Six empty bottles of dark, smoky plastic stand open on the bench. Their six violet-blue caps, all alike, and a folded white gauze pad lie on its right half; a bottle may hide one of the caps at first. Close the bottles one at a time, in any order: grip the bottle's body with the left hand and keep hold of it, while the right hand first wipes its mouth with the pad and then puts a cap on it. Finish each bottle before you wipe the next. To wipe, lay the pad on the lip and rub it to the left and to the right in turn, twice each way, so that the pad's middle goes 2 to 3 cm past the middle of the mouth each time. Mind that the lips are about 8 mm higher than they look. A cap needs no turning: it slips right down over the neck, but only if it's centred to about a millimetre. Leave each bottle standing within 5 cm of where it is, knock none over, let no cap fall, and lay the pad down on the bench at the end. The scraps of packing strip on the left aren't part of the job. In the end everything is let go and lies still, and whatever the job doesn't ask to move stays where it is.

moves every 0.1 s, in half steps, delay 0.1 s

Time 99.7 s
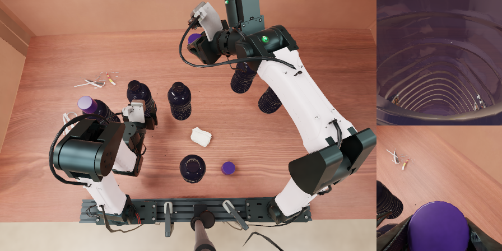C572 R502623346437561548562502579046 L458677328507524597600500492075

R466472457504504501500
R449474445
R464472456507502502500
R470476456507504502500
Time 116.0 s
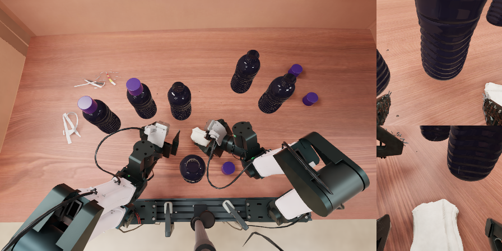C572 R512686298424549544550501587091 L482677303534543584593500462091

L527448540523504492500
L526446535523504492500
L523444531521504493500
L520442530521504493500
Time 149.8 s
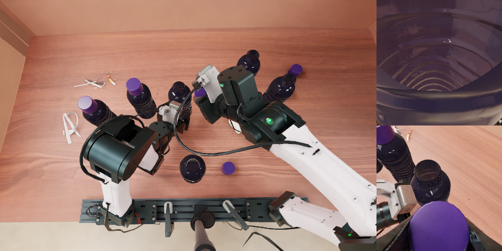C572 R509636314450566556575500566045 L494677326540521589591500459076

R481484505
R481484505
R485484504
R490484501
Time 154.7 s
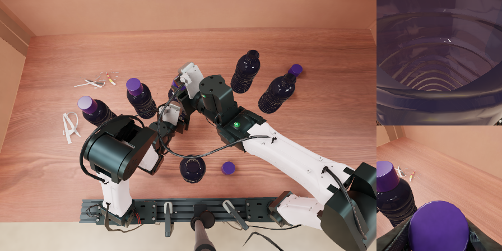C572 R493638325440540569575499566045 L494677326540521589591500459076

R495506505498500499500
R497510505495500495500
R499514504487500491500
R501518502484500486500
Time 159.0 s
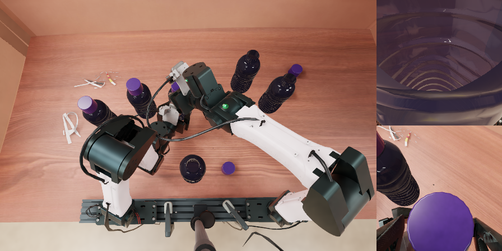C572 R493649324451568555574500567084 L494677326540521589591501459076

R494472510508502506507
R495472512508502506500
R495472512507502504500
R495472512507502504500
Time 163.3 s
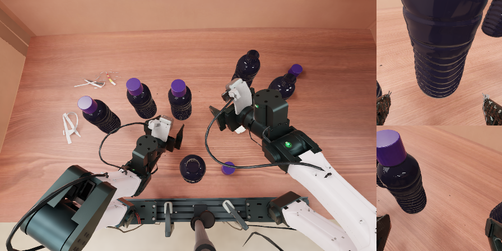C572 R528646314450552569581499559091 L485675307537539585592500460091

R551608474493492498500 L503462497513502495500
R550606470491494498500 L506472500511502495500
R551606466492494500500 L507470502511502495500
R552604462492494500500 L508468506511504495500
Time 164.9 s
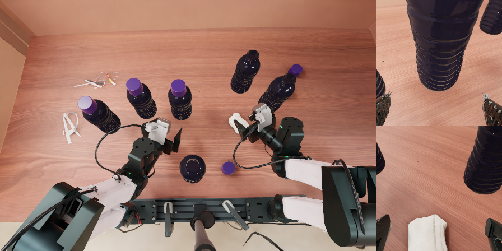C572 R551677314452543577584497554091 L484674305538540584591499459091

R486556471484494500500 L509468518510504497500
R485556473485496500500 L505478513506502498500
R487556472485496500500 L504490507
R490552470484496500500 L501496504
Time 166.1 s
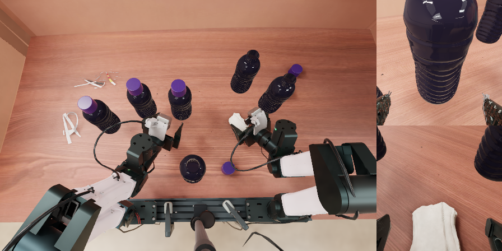C572 R549685312451547574583499556091 L485670308541535584590500457091

R498506494
R499504496
hold
hold
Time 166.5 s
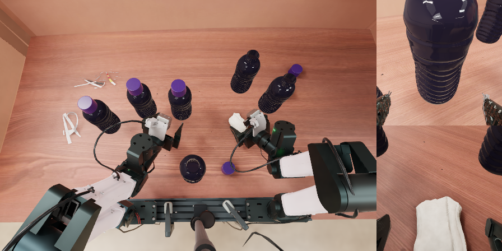C572 R549686311451548572583500556091 L485670308541536584590500457091

hold
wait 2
R497510503500498500495
R491520506500496500495
R490526511500496500492
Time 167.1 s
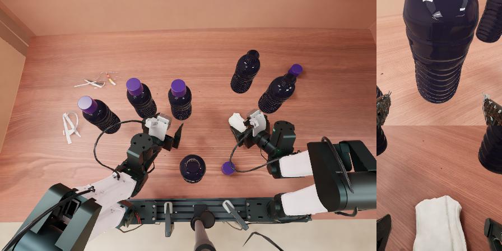C572 R549687311451549572583501556088 L485670308541536584590500457091

R489524515502498499492
R493514520504498501492
R493508522504500501492
R496496524506500500492
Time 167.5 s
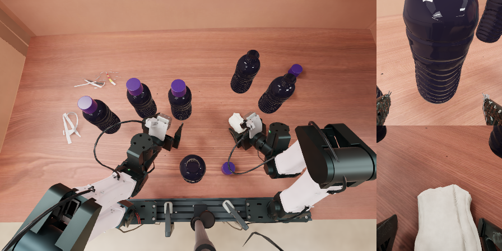C572 R548693310450551570582502557076 L485670308541536584590500457091

R498490523508500500492
R499490521506500500492
R499490521506500500492
R499490521506500500492
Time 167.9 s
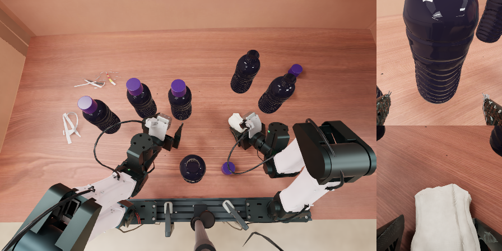C572 R547693311450551570582502557062 L485670308541536584590500457091

R499490521506500500492
R500492515506500500492
R500494508504500501492
R499498504502500499492
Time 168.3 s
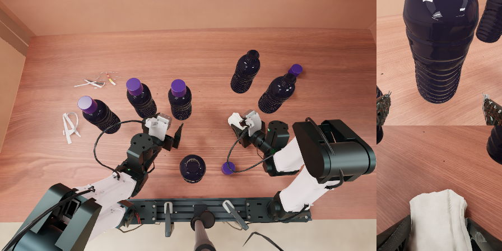C572 R547692313450549571582501557049 L485670308541536584590500457091

R499498504500500500492
R501498502500500500492
R500500500500500500492
R499488498500500500495 L500488500502500499500
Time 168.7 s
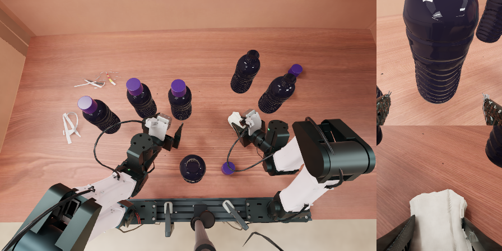C572 R547692313450549572582500557044 L485670308541536584590500457091

R499476498500500500495 L502476499503500497500
R501448502504500501506 L506448498511502495500
R500428506506500500500 L510422499518502491500
R502414514509502502500 L520394497524504488500
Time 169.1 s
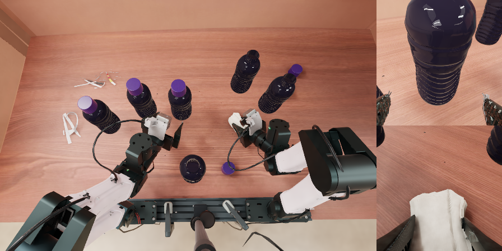C572 R547689312450552569582503557044 L485665308541532585590500457091

R502406522513504503500 L525380492524506488500
R505400534515508502500 L538364486526510487500
R508402537513512503500 L545356482525512485500
R514394544513514503500 L565366481520514489500
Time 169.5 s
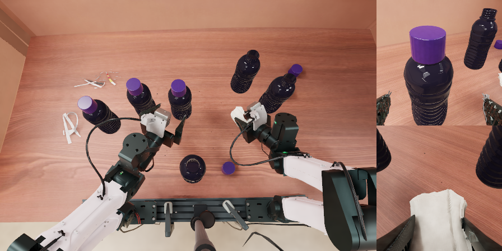C572 R548677314451550572583502555044 L489648307546521586588500453091

R516390545511518503500 L579378479514518490500
R519396541511518503500 L584414490507516494500
R519406534511516503500 L582446504501514498500
R517418527509516502500 L581478510496512501500
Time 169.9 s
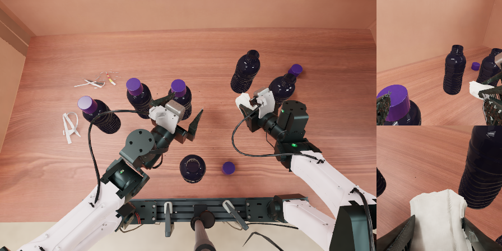C572 R550661321457547577588501548044 L505627306557511581582500442091

R515438519506512500500 L557492506495508503500
R517436518508512500500 L557498512495508503500
R517436518506512500500 L564500523495510503500
R520426520509514502500 L578510531493512504500
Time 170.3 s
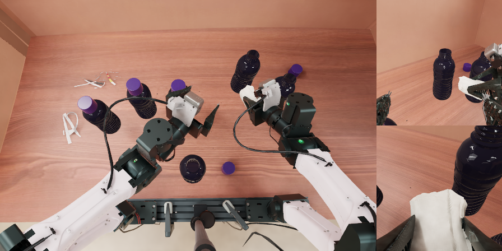C572 R552654323461548579590502544044 L515627310560515578579501439091

R517436516509512502500 L560506517496510501500
R519436516508512500500 L557510520496512501500
R522436515506514500500 L561514528494514502500
R525424516508514500500 L570524540493516504500
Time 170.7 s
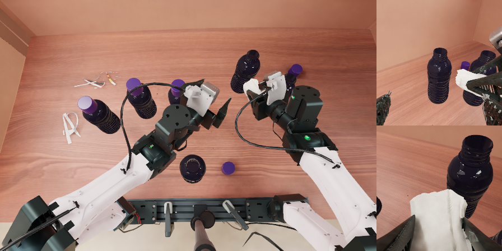C572 R553648325464547581592502540044 L522629315562518576578501437091

R522434513508512500500 L554520525495514503500
R521438511508512500500 L544524528497512503500
R525442510506514500500 L541528539496510501500
R528434511506516500500 L543542553497510503500
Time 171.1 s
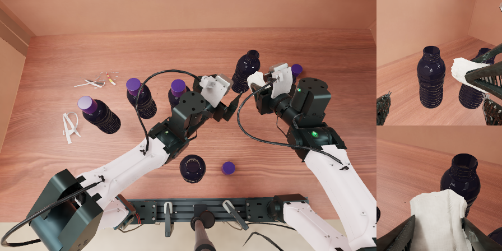C572 R554641326467547582593501536044 L531634321566522572574500433091

R525440510508514500500 L532540537495508505500
R527442509508514500500 L526546530497508503500
R529446507504514499500 L525548531
R529440509504516499500 L523568540501504502500
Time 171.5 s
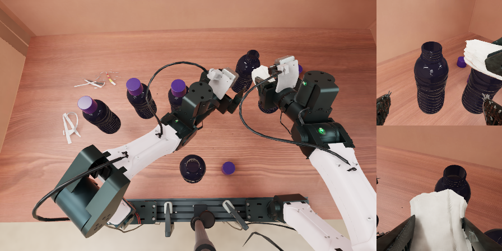C572 R556635328471547583595501532044 L535641329567523571573499432091

R525446510506514500500 L515562527
R527454509506514498500 L512566515501500502500
R529462507502514499500 L511562510506498498500
R529462509502514499500 L508576506
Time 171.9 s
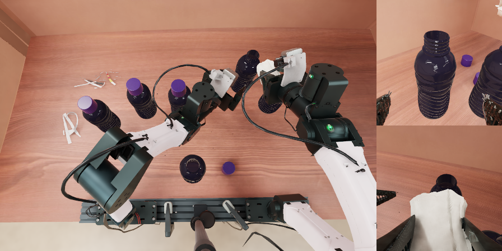C572 R558629329476547585596501527044 L538649335567520572573499432091

R530462511502514499500 L501604496497494505500
R530468511499514498500 L499610488499492502500
R525476510499512498500 L492602484497492505500
R521488515499512498500 L498608484493492506500
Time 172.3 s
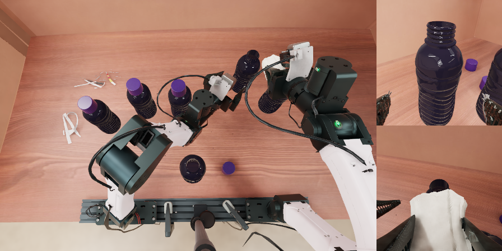C572 R561624330480548586597500523044 L538661337565513575575500434091

R517502516500512500500 L507594486497492503500
R513510517498510501500 L511588487495494503500
R506514517500508500500 L513568493493496506500
R502520514502506499500 L515534500495496503500
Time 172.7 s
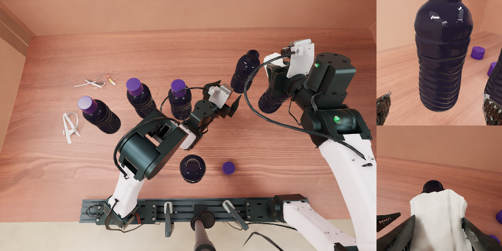C572 R562625332483549586598500519044 L539672337563514576577500436091

R497526511 L520510505
R495536505 L519508503
R498540501494504500500 L515518496
R498538499494504500500 L513522495
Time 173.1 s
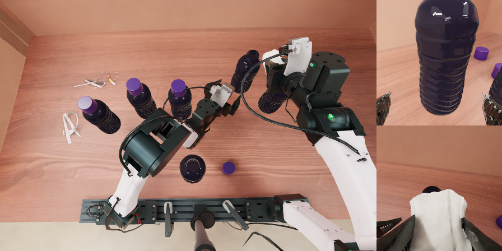C572 R561626334484546587598500518044 L540672339562512578578500438091

R498534501 L515520494
R496536501 L515520496
R496540501494502500500 L515520496
R498538499494502500500 L515522494
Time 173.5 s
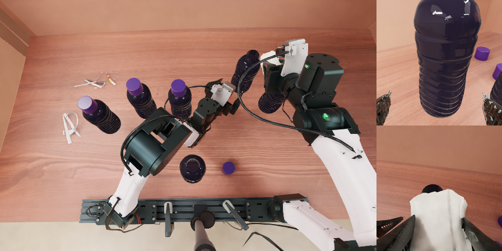C572 R560629335485547587599500517044 L541672341562513578578500438091

R499532498 L513520493
R501526498 L510520491
R501522498 L510520489
R501522496 L510520489
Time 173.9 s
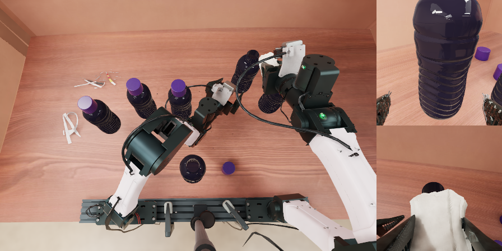C572 R560630335485547587599501517044 L541672341562513578578500438091

R501522496 L510520489
R501518496 L508516490
R501510498 L505508495
R500504500
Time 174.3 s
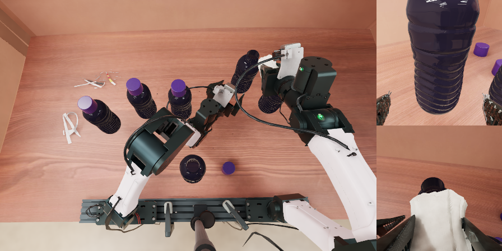C572 R560632335486549586599500516044 L543675340562515577578500437091

hold
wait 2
L509498510502502499500
L516496521
L521498526
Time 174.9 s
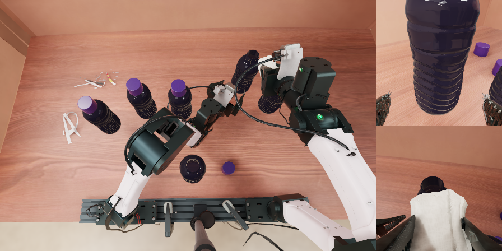C572 R560633335486549586599500516044 L544675341562515577578500438091

L519500526
L517502525
L517502525
L515502525
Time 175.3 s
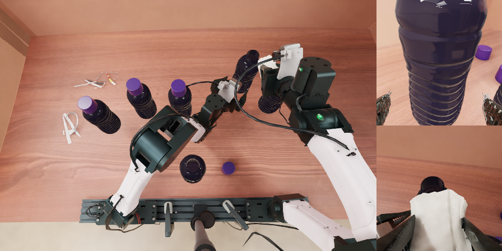C572 R560633335486549586599500516044 L547675345562515577578500438091

L515502525
L512502524
L512504522
L510502522
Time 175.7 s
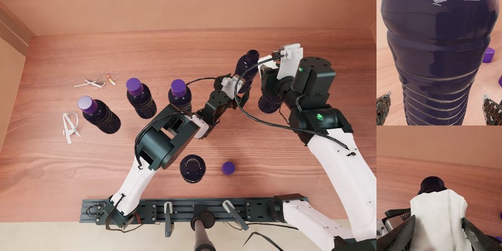C572 R560633335486549586599500516044 L550676348562515577578500438091

L510502522
L507502521
L507502521
L507502519
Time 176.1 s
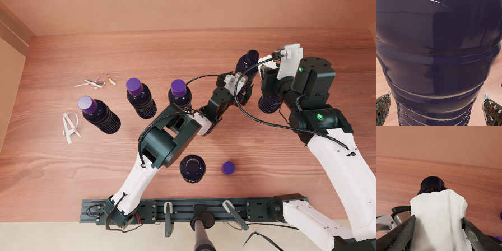C572 R560633335486549586599500516044 L553676351562515577578500438091

L505502519
L505502517
L505502517
L502502516
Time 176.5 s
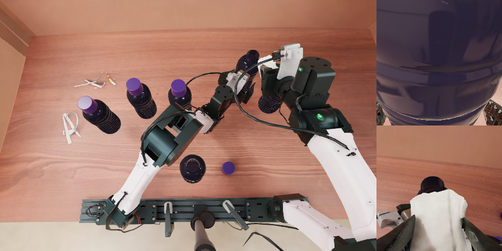C572 R560633335486549586599500516044 L555677354562515577578500438091

L502502516
L499502513
L498502509
L496500507
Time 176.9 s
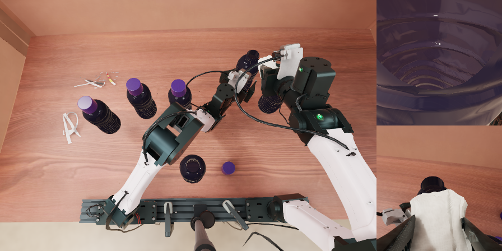C572 R560633335486549586599500516044 L556677355562515577578500438091

L496500507
L495500505
L495500505
L497500503
hold
L497502503
L497500503
L497500503
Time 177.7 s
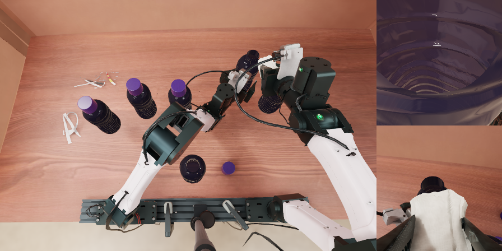C572 R560633335486549586599500516044 L556677355562515577578500437091

hold
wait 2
R495488528502500499500 L501498502502500499495
R489478554506500498500 L501498502502498499495
R489468563508500500500 L500498500500498500490
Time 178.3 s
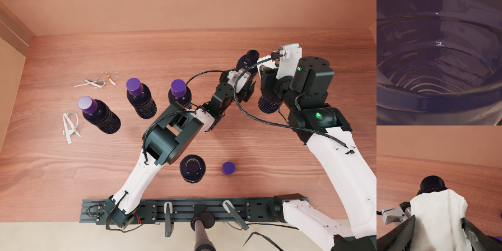C572 R560634336486550585599500516044 L556677355562515577578500437088

R488454573511500501500 L498498501500500500490
R488456582511502501500 L498498501500498500490
R489464563510502499500 L500498500500500500490
R492480550508502500500 L500498500500500500490
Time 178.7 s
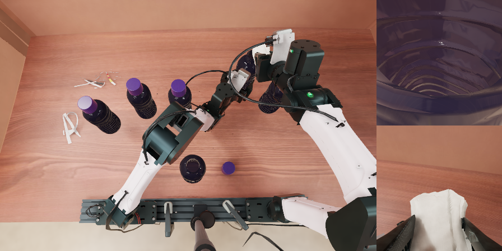C572 R557634347485550586599500517044 L555677355562515577578500437077

R494484547508502500500 L500498500500500500490
R496502540506502500500 L500498500500500500495
R498522523502502499500 L500498500500500500495
R501518512 L500500500500500500495
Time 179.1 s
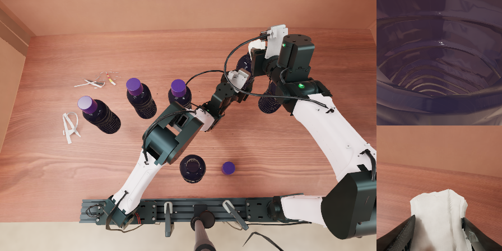C572 R556637354485549586599500517044 L555677355562515577578500437075

R503522503 L500504500500500500505
R498520501
R492512500
R480504501
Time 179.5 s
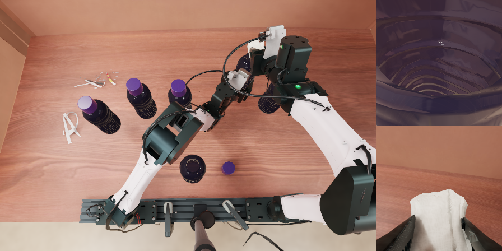C572 R556638355485547587599500517044 L555677355562515577578500437075

R468500504500500500500
R462494506
R459490509
R467490509
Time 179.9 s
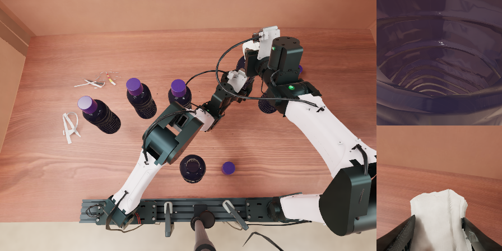C572 R551639354486547587599499516044 L555677355562515577578500437075

R475490508
R500490506
R518488506
R540488502
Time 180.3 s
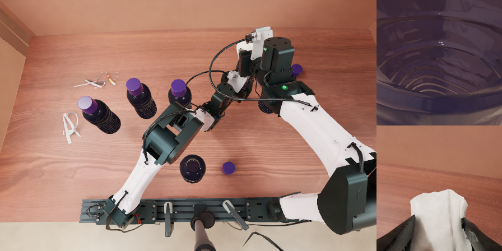C572 R547639354485547587598499517044 L555677355562514577578500437075

R555490498
R572490498
R578492496
R566496493
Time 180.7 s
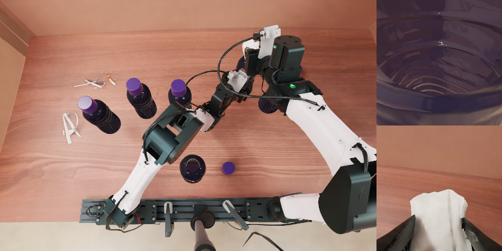C572 R554638355484547587599501517044 L556677355562514577578500437075

R547500492
R516498492
R498496492
R476494496
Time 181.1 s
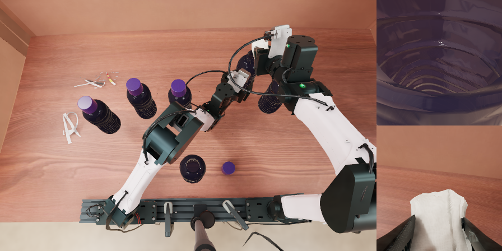C572 R559639355485547587599501516044 L556677355562514577578500437075

R460494498
R444492500
R437488504
R446490506
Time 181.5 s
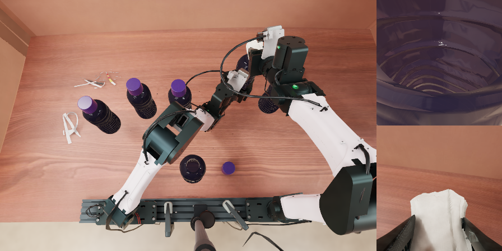C572 R552638354486547587599499516044 L555677355562514577578500437075

R462492506
R498492507
R520490505
R542488503
